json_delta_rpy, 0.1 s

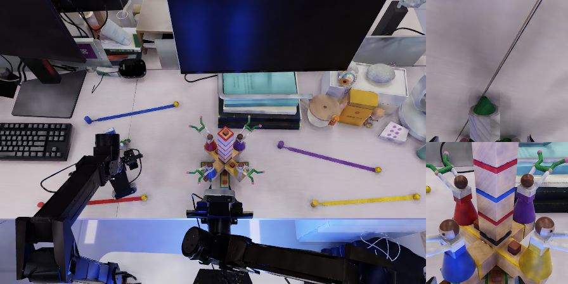R 241 12 163, 96 0 -26, 0 -100 1, 45. L 351 342 46, 39 16 -91, -39 92 0, 52. Camera 13 3 945, 43 4 -90, 4 -100 -3

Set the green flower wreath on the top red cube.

{"right": {"grip": 0.52}, "left": {"position": {"x": 2.5, "y": 1.2, "z": -7.6}, "rotation": {"roll": 0.0, "pitch": 0.2, "yaw": 0.0}, "grip": 0.58}}
